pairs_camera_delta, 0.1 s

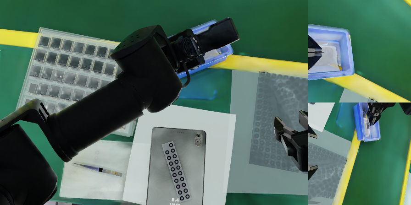R 274 40 768, -15 -44 89, 97 -23 5, 44. L 103 -129 904, 39 -21 90, 38 92 5, 2. Camera 912, 0 -22 -97

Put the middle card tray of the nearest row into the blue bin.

R: position x=+0 y=+0 z=+0 grip=+1 | L: position x=-5 y=+4 z=+5 rotation rx=-0.8 ry=-0.9 rz=+0.0 grip=-2
